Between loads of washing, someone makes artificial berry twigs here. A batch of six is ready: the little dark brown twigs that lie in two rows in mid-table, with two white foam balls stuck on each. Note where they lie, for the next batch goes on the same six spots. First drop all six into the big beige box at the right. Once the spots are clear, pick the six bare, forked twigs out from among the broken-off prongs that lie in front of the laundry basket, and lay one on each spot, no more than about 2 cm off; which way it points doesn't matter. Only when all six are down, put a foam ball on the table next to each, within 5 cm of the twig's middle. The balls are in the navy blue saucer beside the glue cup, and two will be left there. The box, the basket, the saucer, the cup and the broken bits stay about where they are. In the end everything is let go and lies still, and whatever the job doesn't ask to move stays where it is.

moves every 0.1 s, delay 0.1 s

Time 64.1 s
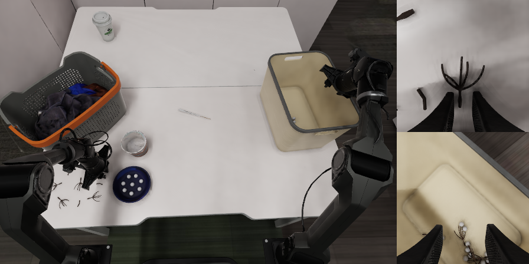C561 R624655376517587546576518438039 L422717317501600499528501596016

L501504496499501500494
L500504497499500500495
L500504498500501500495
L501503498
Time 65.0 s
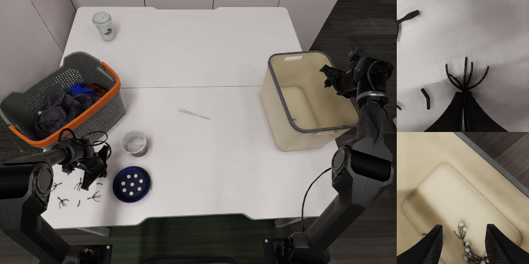C561 R624655376517587546576518438039 L422716317501600499528501596002

L505478500
L505486500
L503493500
L503494500
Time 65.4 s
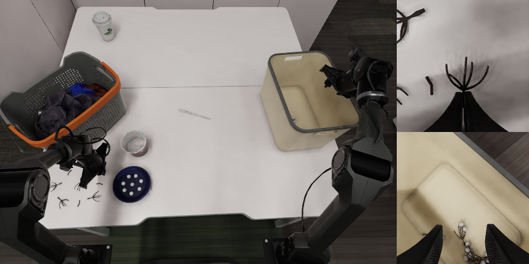C561 R624655376517587546576518438039 L423711317501600498528501596002

L502494500
L502494500
L502495500
L502497500
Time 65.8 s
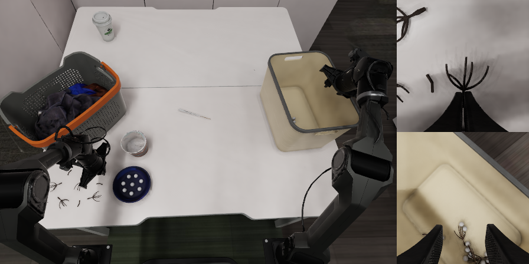C561 R624655376517587546576518438039 L423710317501600498529501596002

hold
hold
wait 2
L506496502500502500500
L513492503500504500500
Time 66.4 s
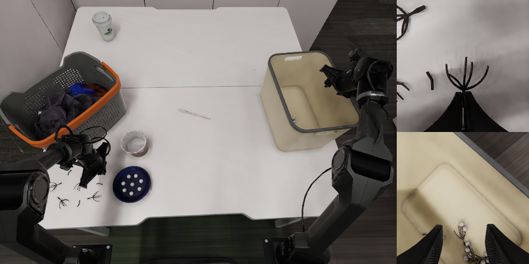C561 R624655376517587546576518438039 L424710317501600499529501596002

L529477505500509500500
L541465506500513500500
L554457507499516500500
L561455508499518501500
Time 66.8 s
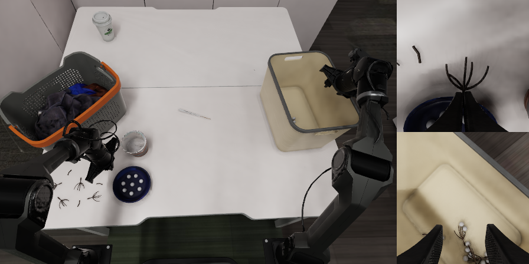C561 R624655376517587546576518438039 L434702319501600499540500592002

L567461510499517501500
L569466512499517501500
L572480516501515500500
L573493519502514499500
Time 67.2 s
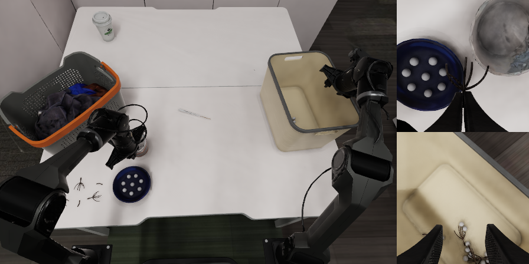C561 R624655376517587546576518438039 L457687325501600501558499582002

L570513523501511499500
L568526526500509499500
L557546527498505501500
L547559526496502502500
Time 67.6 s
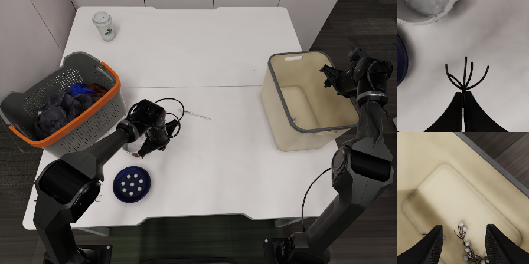C561 R624655376517587546576518438039 L481690333503600504568496573001

L529562520495499503500
L516560516496498503500
L506545509497498502500
L503532507
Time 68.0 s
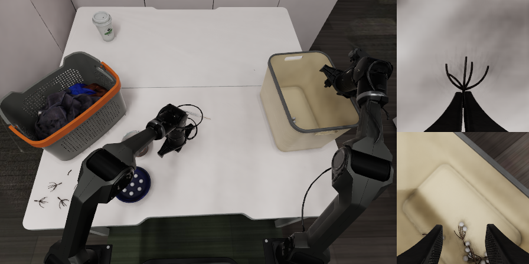C561 R624655376517587546576518438039 L491709339499600498568502573001

L502521506
L502516505
L501512504
L500510503
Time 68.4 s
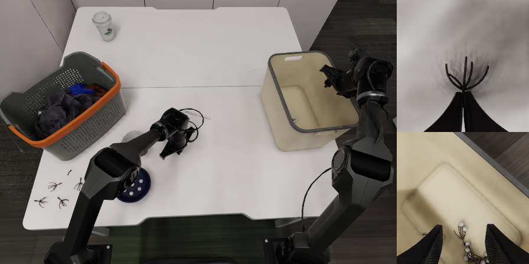C561 R624655376517587546576518438039 L491715340498600497568503573001

L500509502
L499508501
L499508501500500500523
L499507501500500500523
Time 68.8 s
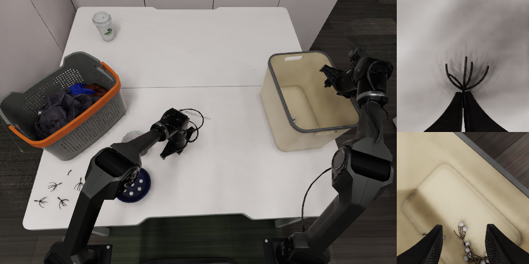C561 R624655376517587546576518438039 L492715340499600498568503573006

L499507501500500500513
L499506501
L498504500
L498503500
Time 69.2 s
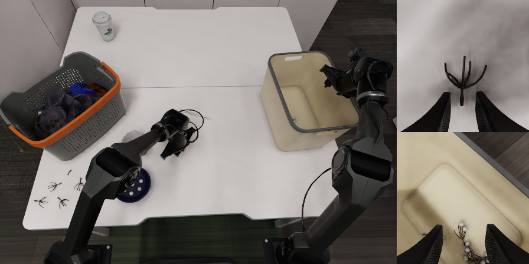C561 R624655376517587546576518438039 L492717340499600498568502573023

hold
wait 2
L500491500
L500482500
L488467493500497500500
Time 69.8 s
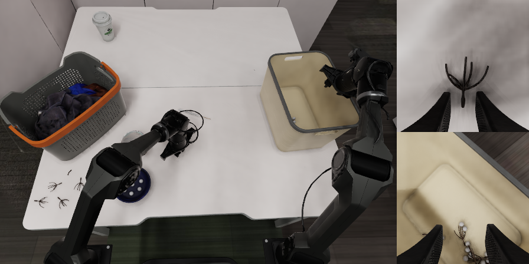C561 R624655376517587546576518438039 L492717340499600498568503573023

L477453487501495500500
L456454475501490500500
L439463466500486500500
L428478461500482500500
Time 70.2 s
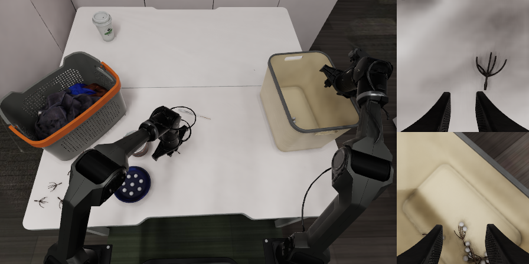C561 R624655376517587546576518438039 L483705334499600497564503577023

L426487462501480499500
L427494462502477499500
L428498462503475499500
L429503462503472499500
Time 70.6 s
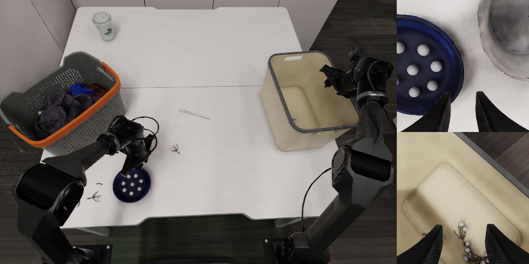C561 R624655376517587546576518438039 L457701320499600496544505590023

L429507462503470500500
L430512462502467500500
L430515462502465500500
L438516467502466500500
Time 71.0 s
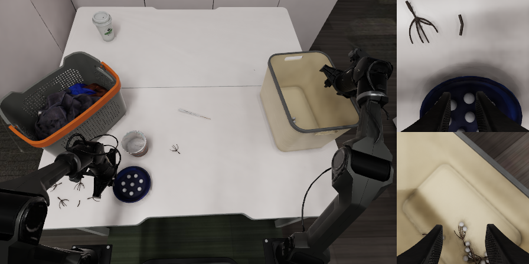C561 R624655376517587546576518438039 L433704305500600496510504599023

L445516472502468500500
L461511481502477501500
L474506488502484501500
L487502495502492501500
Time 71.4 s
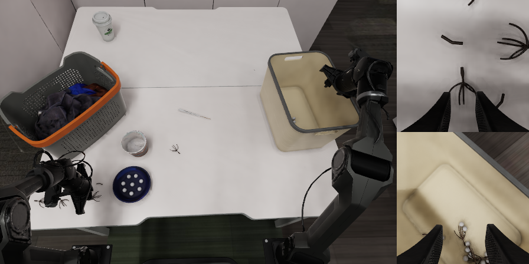C561 R624655376517587546576518438039 L416710296501600497476503597023

L494499499502496500500
L498498501
L499498501
hold
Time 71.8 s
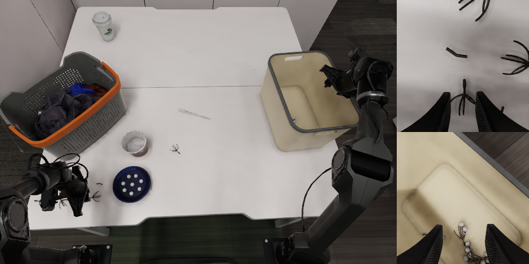C561 R624655376517587546576518438039 L413710295501600498472503596024

L500498500
hold
hold
hold
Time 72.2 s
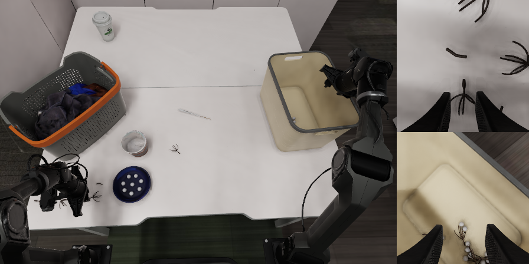C561 R624655376517587546576518438039 L413710295500600498472502596024

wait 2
L500506500
L500513499
L500518499
L501520498
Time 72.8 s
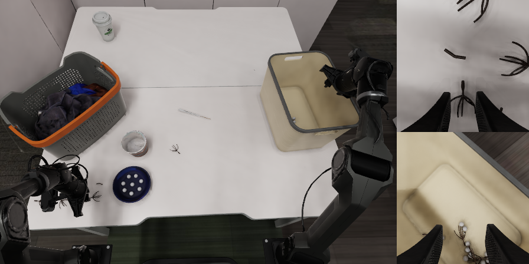C561 R624655376517587546576518438039 L413712295500600499472501596024

L501517498
L501514499
L501510499
L501508499
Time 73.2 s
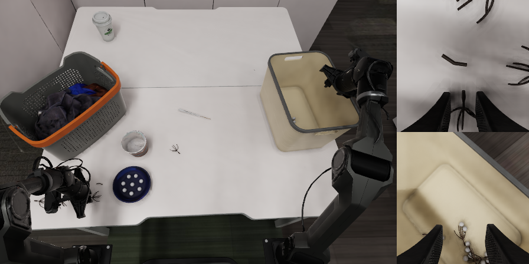C561 R624655376517587546576518438039 L413716295500600500472500596024

L501506498498500500495
L501506498498500500495
L500505498498500500492
L500505498499500500492
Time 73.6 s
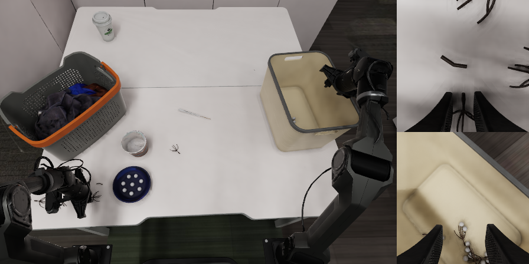C561 R624655376517587546576518438039 L413717295500600500471501596018

L500505498499500500493
L500504499499500500494
L500505500499500500495
L500505500499500500495
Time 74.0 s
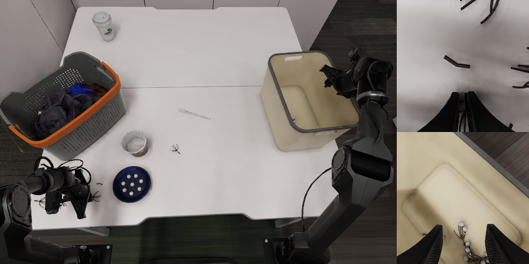C561 R624655376517587546576518438039 L413717294501600499471502596006

L499504501
L499504503
L499497503
L499490503
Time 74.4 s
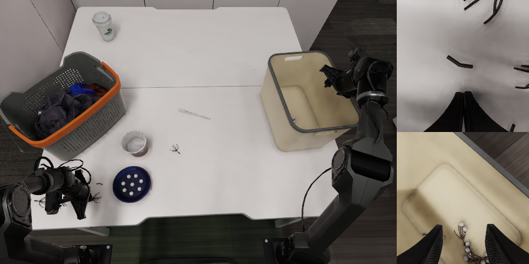C561 R624655376517587546576518438039 L413717294501600498471502596002

L501482503
L504474504
L504480501
L504489499
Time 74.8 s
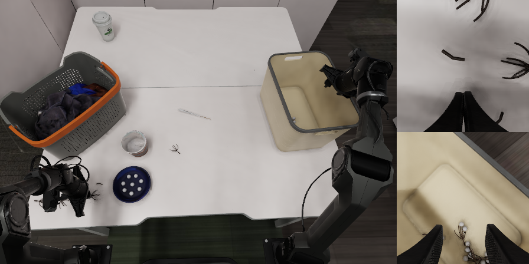C561 R624655376517587546576518438039 L413712296500600500471500596002

L502495499
L502496499
L502496500
L501496500
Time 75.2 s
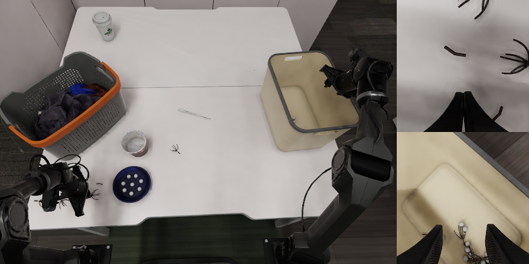C561 R624655376517587546576518438039 L414711295500600499471501596002

L501497500
hold
hold
hold
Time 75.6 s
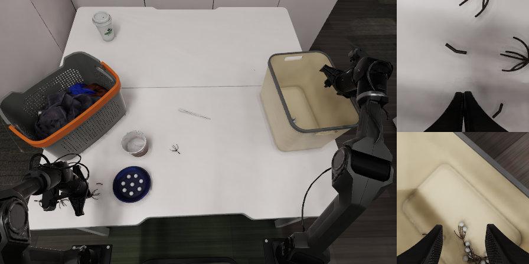C561 R624655376517587546576518438039 L414710295501600498471502596002

hold
L506498503501505500500
L512495507501510500500
L529485516502522500500
L543476524502532500500
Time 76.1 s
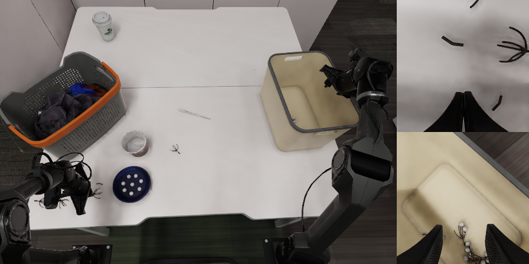C561 R624655376517587546576518438039 L417709297500600499478501597002

L555468529503539500500
L561465531504543500500
L565466532504543500500
L567468533504542500500
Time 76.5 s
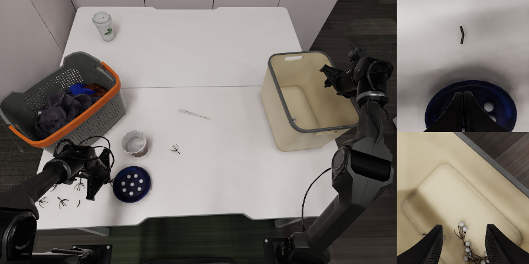C561 R624655376517587546576518438039 L435698308500600504522496598002

L568473534504540500500
L568479533504539501500
L569485534504537501500
L570488535504536501500
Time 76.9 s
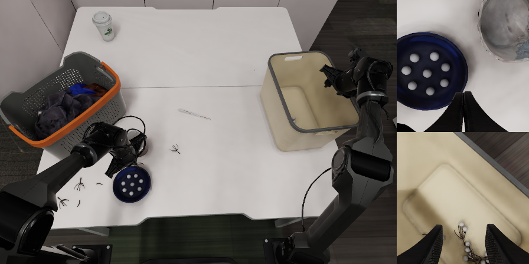C561 R624655376517587546576518438039 L458688321504599510563490577002

L571494536504534500500
L572498536505533500500
L572505536505531501500
L572510536505530501500
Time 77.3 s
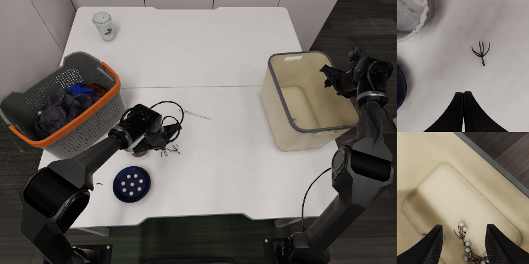C561 R624655376517587546576518438039 L483685334508599515587486547002

L570519536505528501500
L569527536505526501500
L563539533504523500500
L558549530504521501500
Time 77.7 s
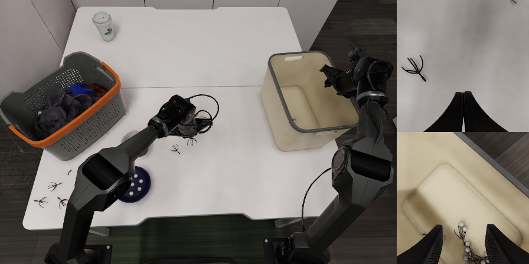C561 R624655376517587546576518438039 L507691347513598518597484517002

L543553522503516501500
L530554515502512501500
L516542508501507500500
L508530505500504500500
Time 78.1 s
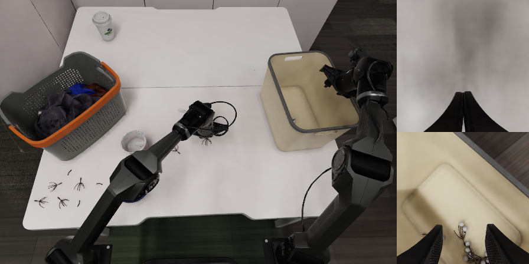C561 R624655376517587546576518438039 L520708354515597518599485500002

L505518505
L506512505
L504509503
L502508501
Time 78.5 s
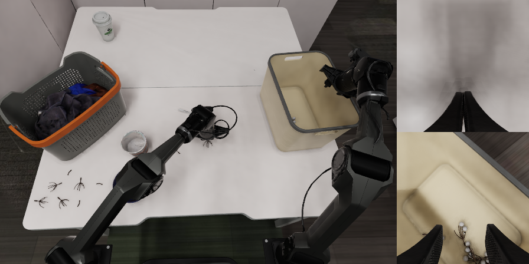C561 R624655376517587546576518438039 L522714355515597518599485498002

L501506500
L501505499
L500504499499501500523
L500504499499501500523
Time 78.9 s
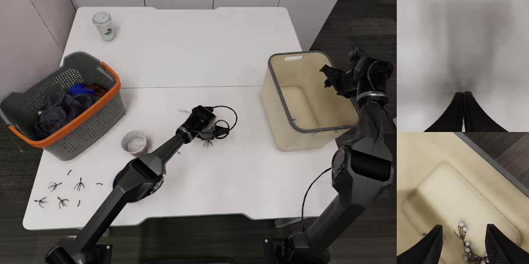C561 R624655376517587546576518438039 L522714356515597519599485498006

L500504499499501500514
L500503499
hold
hold
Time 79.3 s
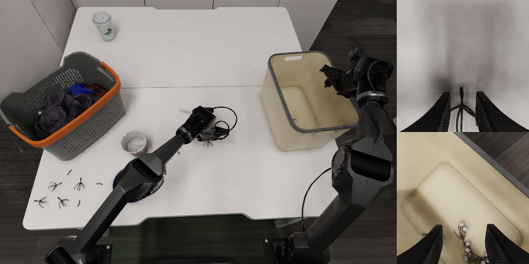C561 R624655376517587546576518438039 L522715355515597518599485497024

hold
L498492499
L497484497
L490473483501504500500
L491473484502504499500
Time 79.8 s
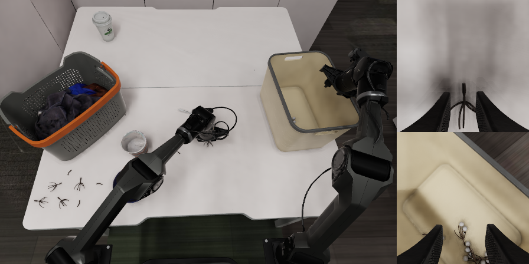C561 R624655376517587546576518438039 L521714354514598516599486497024

L488466475504507498500
L473468466506509498500
L457470457506511499500
L444477458507512499500
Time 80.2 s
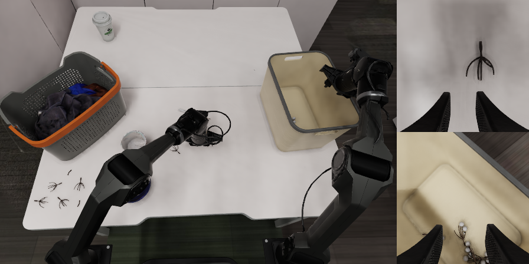C561 R624655376517587546576518438039 L512705343514598515599488489024

L437482463507511499500
L431489470507509500500
L427493474507507500500
L425496477507505501500
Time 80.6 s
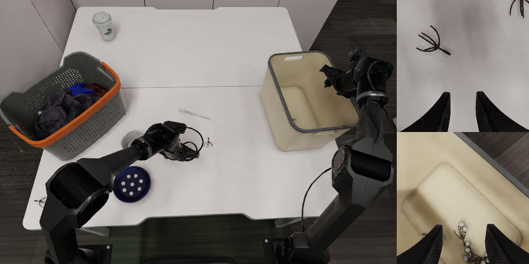C561 R624655376517587546576518438039 L491700328515597517596490476024

L425498478507504501500
L424501481506501501500
L423503483506499502500
L422506485506496502500
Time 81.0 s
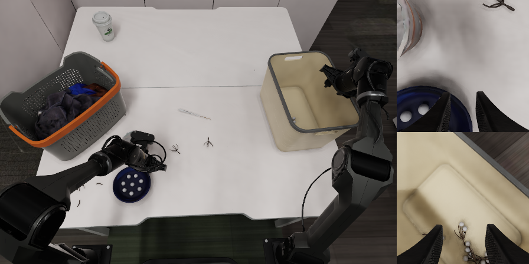C561 R624655376517587546576518438039 L464700319513597520596493472024

L421508487505494503500
L420510489504490503500
L420511491504487503500
L420513493503484503500
